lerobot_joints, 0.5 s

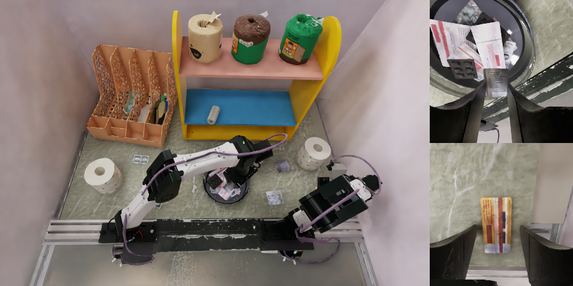R joints -65 76 34 -35 -26 -63, 136 -483 17, 50 0 -87, 1 -100 0, 64. L joints -68 127 116 -71 -3 -18, 164 -91 95, 10 -10 -99, -75 -66 -1, 31. Camera -175 24 944, 52 -5 -85, -2 -100 4
{"right_j1.pos": -65.1, "right_j2.pos": 76.5, "right_j3.pos": 34.4, "right_j4.pos": -34.8, "right_j5.pos": -26.4, "right_j6.pos": -62.7, "right_grip.pos": 71, "left_j1.pos": -68.1, "left_j2.pos": 126.6, "left_j3.pos": 115.5, "left_j4.pos": -71.4, "left_j5.pos": -2.9, "left_j6.pos": -18.4, "left_grip.pos": 34}

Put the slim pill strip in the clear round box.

{"right_j1.pos": -65.0, "right_j2.pos": 76.9, "right_j3.pos": 34.3, "right_j4.pos": -35.2, "right_j5.pos": -26.4, "right_j6.pos": -62.4, "right_grip.pos": 71, "left_j1.pos": -69.3, "left_j2.pos": 129.5, "left_j3.pos": 119.9, "left_j4.pos": -72.4, "left_j5.pos": -3.8, "left_j6.pos": -19.2, "left_grip.pos": 22}
